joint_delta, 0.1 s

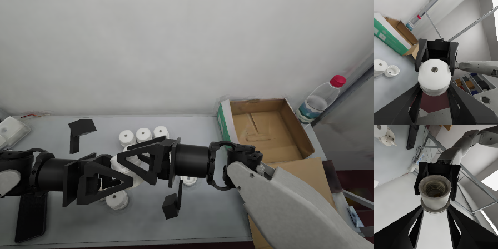R joints -6 -43 33 113 98 34 -29, 431 -9 248, 13 99 -2, -60 9 80, 46. L joints 19 51 -52 -111 86 30 35, 395 -9 222, -5 -100 -5, -58 -1 81, 47. Camera 291 -103 565, 54 -4 -84, -3 -100 3

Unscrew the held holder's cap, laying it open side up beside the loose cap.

R469507534446478504411456 L515475485555451471624456
